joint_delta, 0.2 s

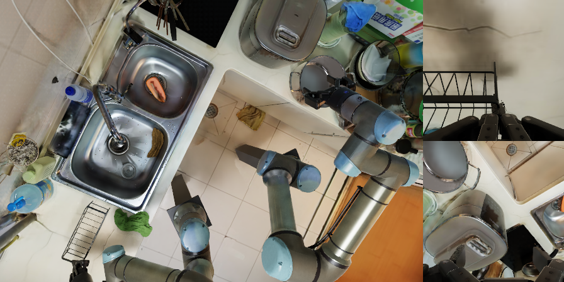R joints 46 -127 110 -96 -71 -42, 374 -315 634, 50 -2 -87, -3 100 -4, 87. L joints 163 -88 133 -158 -105 31, 81 741 319, 35 29 -89, -63 77 0, 3. Camera 475 197 1552, -14 -13 -98, -40 -90 17

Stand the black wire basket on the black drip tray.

L501500500500500501497
